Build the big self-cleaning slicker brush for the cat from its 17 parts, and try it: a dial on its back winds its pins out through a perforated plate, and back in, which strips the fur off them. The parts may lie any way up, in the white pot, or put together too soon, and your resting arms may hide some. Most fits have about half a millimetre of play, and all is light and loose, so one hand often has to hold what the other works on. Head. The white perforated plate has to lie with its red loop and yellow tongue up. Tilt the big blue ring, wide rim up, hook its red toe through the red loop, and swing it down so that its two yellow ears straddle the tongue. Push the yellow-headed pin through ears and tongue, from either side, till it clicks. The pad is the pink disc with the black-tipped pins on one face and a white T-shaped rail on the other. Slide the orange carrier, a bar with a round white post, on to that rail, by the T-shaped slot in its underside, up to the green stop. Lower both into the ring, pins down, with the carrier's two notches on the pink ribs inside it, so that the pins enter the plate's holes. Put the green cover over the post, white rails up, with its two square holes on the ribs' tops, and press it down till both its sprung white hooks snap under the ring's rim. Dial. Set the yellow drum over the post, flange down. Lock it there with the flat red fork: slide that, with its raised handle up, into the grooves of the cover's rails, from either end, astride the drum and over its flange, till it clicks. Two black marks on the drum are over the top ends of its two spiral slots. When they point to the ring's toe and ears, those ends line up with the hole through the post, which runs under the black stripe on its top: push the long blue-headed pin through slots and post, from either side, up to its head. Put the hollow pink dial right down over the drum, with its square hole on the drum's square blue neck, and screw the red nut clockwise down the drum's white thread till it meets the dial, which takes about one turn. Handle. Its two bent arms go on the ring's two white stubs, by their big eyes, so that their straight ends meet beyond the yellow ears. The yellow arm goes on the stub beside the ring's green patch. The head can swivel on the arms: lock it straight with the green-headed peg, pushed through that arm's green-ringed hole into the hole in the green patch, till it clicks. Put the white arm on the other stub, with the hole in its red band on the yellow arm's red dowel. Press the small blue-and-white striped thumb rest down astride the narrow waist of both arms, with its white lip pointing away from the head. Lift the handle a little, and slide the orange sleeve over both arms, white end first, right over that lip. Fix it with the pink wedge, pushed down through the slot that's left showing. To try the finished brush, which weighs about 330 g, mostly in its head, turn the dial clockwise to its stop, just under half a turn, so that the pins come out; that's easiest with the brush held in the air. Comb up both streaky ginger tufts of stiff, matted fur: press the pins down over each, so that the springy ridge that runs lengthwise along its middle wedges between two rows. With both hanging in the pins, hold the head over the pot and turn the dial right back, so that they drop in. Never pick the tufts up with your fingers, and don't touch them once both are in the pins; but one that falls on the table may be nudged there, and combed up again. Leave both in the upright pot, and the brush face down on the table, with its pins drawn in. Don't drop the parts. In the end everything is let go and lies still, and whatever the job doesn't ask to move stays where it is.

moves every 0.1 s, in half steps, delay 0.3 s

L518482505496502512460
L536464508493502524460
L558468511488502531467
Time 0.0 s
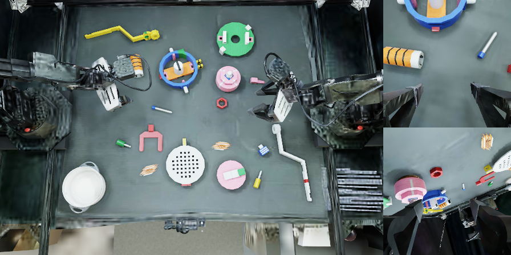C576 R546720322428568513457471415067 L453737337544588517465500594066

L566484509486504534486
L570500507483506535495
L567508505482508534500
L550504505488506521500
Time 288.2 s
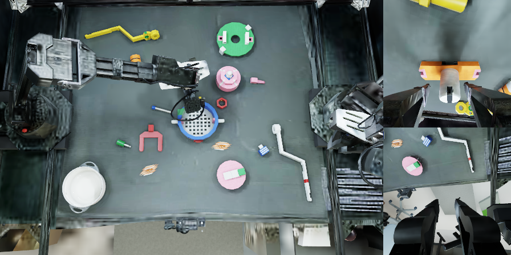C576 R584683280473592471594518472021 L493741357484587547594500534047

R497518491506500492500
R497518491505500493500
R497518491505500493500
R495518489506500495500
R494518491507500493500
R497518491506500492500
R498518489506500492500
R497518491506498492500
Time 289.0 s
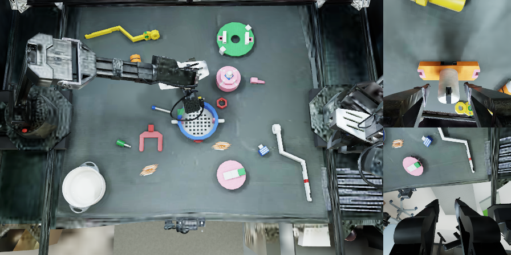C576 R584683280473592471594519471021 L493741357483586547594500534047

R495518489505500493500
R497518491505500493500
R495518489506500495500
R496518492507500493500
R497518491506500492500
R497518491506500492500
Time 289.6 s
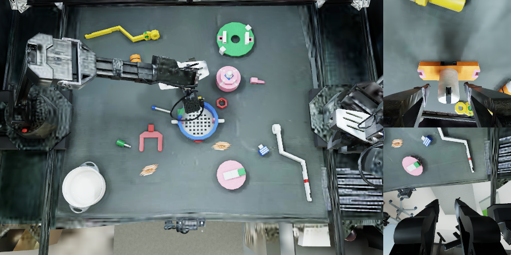C576 R584683280473592471594519472021 L492741357483586547594500534047

R497518491506500492500
R495518489505500493500
R495518489505498493500 L502500501500500500460
R495518489506500492500 L501498503501500498460
R495518489505500493500 L500500500500500500466
R497518491507500493500 L500500500500500500472
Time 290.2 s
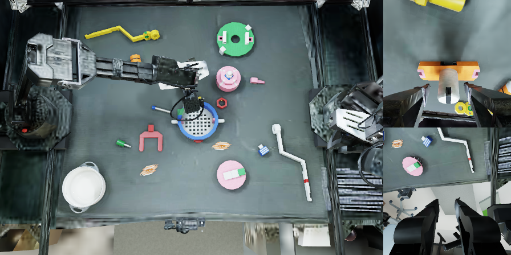C576 R584683280473592471594518472021 L492741357483586547594500534034

R496518492507500493500 L500500500500500500472
R496518492506500492500 L501498498500500500472
R497518491505500493500
R495518489505500493500
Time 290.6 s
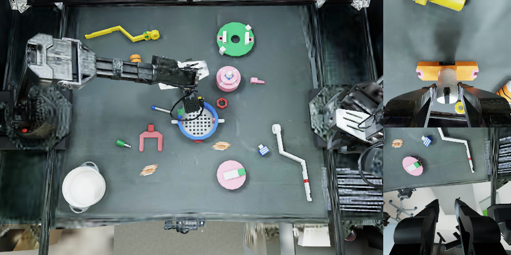C576 R584684280473592472594519472021 L492741358483586548594500534029

R495518489505500493500
R495518489505500493500
R497518491506500492500
R497518491506500492500
R497518491506500492500
R494518491506500495500
R494518491506500495500
R495518489505500493500
R497518491506500492500
R497518491506500492500
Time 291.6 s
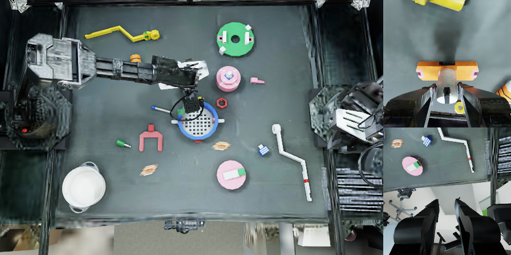C576 R584683280473592471594519472021 L492741358483586548594500534029

R497518491506500492500
R495518489505500493500
R495518489505500493500
R497518491505500493500
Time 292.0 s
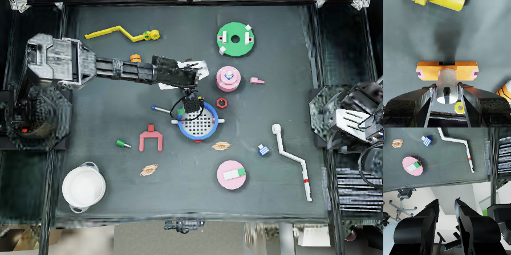C576 R584683280473592471594519472021 L492741358483586548594500534029

R497518491506500492500
R496518492507500493500
R497518491507500493500
R497518491506500492500
R497518491506500492500
R495518489505500493500
R495518489505498493500
R495518489506500495500
R494518491506500495500
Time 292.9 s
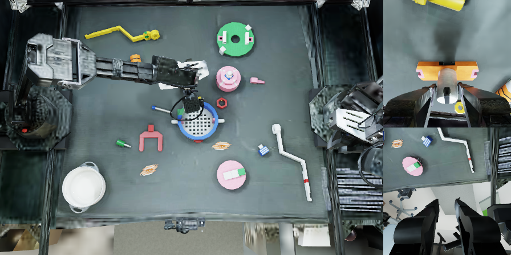C576 R584683280473592471594519472021 L492741358483586548594500534029

R495518489505500493500
R498518489506500492500
R498518489506498492500
R497518491506500492500 L502460501
R497518491506500492500 L502422501
R495518489506500492500 L517422475498516499490
R497518491505498493500 L534440451496532495490
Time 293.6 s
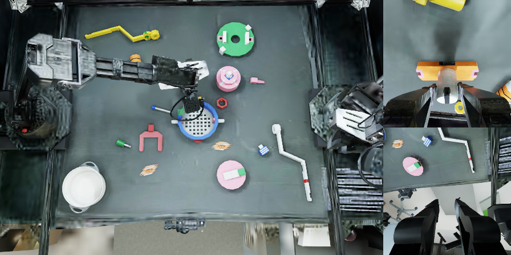C576 R584683280473592471594519471021 L492740358482586548594500534029

R495518489506500495500 L531468448495530497490
R494518491506500495500 L536478437495534497490
R495518489505500493500 L537484433496540499490
R497518491506500492500 L529484447497532498490
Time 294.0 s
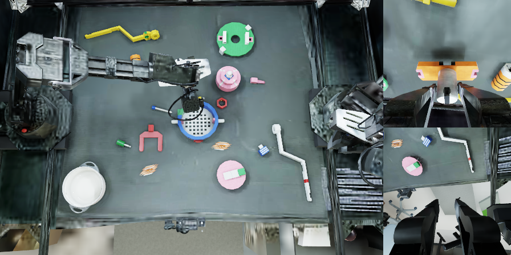C576 R584683280473592471594519472021 L496731353488587548597500523029

R497518491506500492500 L528484439497534498490
R497518491506498492500 L528486432497538498490
R497518491506498492500 L520490443498530499490
R495518489505500493500 L519490433498534499490
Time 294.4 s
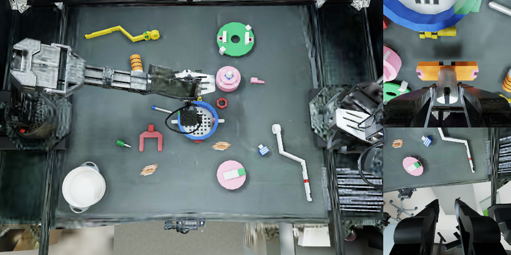C576 R584683280473592471594519471021 L501729344497588548600501505029

R495518489506500495500 L519488430497538501490
R494518491506500495500 L515488443497532501490
R497518491506500492500 L514488434500532500490
R497518491506500492500 L514488427500538500490
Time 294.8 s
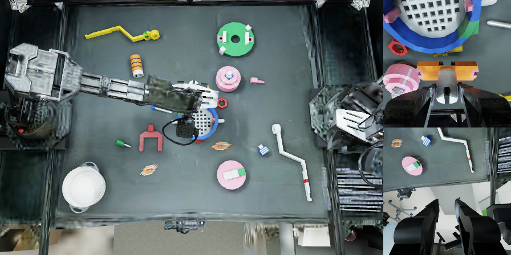C576 R584683280473592471594519472021 L506728333507588546599500485029

R497518491506500492500 L510490439500532500490
R497520491506500492500 L511488432498534499490
R497518491506500492500 L511486428498538499490
R495518489505500493500 L507488437498532499490
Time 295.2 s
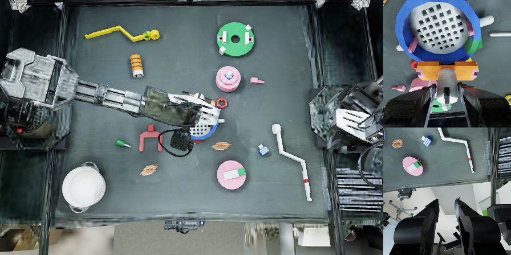C576 R584683280473592471594519472021 L510727322516589544594499466029

R497518491506500492500 L505488430500532500490
R495518489505500493500 L503488425500538500490
R494518491506500495500 L503486436501532498490
R495518489506500495500 L501486428499534497490
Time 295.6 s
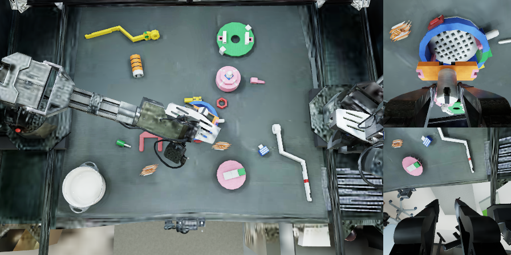C576 R584683280473592471594518472021 L512726312524589540587499450029

R496516492505500493500 L499486424501538498490
R498518489506500492500 L497488434501532498490
R497518491506500492500 L496486429501532498490
R497518491506500492500 L493488425501536498490
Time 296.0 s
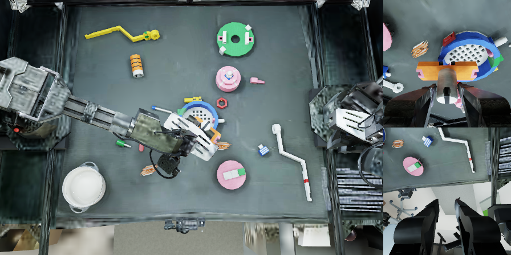C576 R584683280473592471594519472021 L514724300532588535575499434029

R495518489505500493500 L493486432501532498490
R495518489505500493500 L491486428501534498490
R495518489505500493500 L487484423502538497490
R497518491506500492500 L488486433502532497490
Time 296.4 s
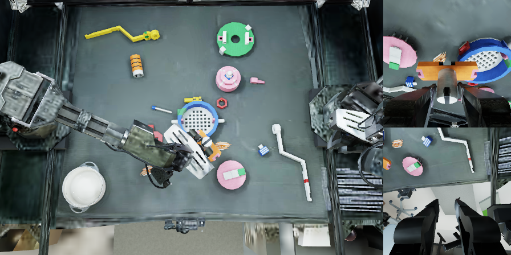C576 R584683280473592471594518472021 L514723288539587529561498421029

R497518491506500492500 L485486427501534496490
R497518491506500492500 L484486428502534497490
R495518489505500493500 L483486433502532497490
R495518489505500493500 L484504445501526498490
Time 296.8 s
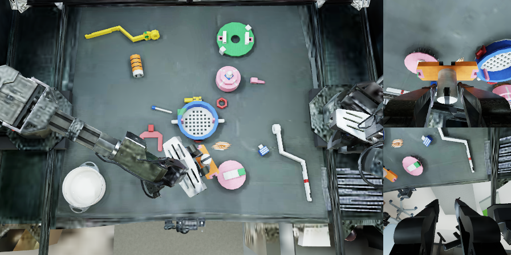C576 R584683280473592471594518472021 L513721277545586522546499411029

R497518491507500493500 L488518465501518498490
R496518492507500493500 L489526478500514500490
R496518492507500493500 L489528480502512501490
R497518491506500492500 L490526486503508502490
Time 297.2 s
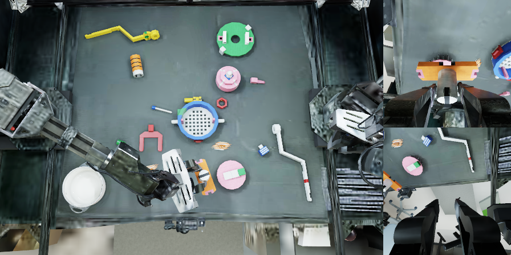C576 R584683280473592471594519472021 L512720267550585515532498405029

R495518489505498493500 L490528490503506502490
R495518489505498493500 L489530495503504502490
R495518489505500493500 L492528497
R497518491506500492500 L491528496
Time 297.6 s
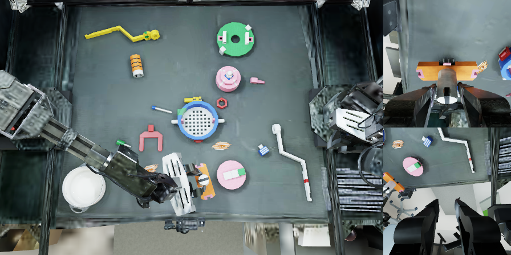C576 R584684280473592471594518472021 L512722265551585513529498404029

R495518489506500492500 L491528496
R497518491506500492500 L489528498
R495518489505500493500 L491526496
R496518492505500493500 L489522498
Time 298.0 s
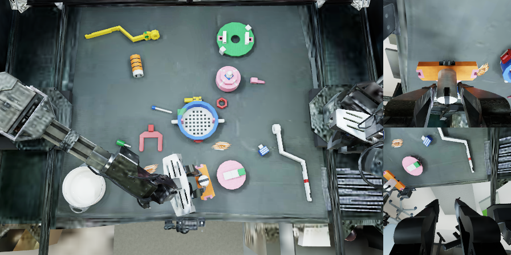C576 R584683280473592471594518472021 L512725265551585514529498404029

R494518491506500495500 L489518498
R494518491506500495500 L489516498
R497518491506500492500 L491514496
R497518491506500492500 L491514496
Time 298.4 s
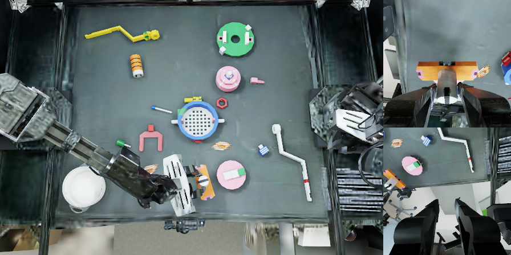C576 R584683280473592471594518472021 L512726265551585514529498404029

R497518491506500492500 L489514495
R495518489506500492500 L491514496
R497518491505500493500 L492512497
R495518489506500495500 L496508499
